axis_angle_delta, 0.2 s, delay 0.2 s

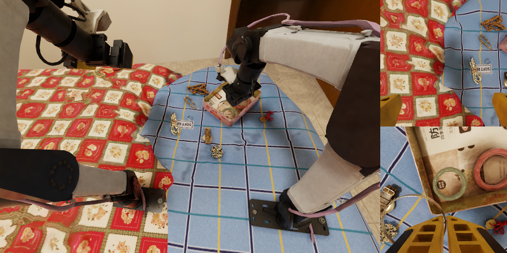R 329 -79 119, 15 11 -98, 64 -77 1, 3. L 274 271 306, 46 -2 -89, 1 -100 3, 94. Camera -57 -5 562, 52 13 -84, 12 -99 -8

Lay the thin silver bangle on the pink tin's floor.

right position: 9.9 1.1 -0.5; rotation: -0.37 0.78 0.51 3.9; gripper: 0.0
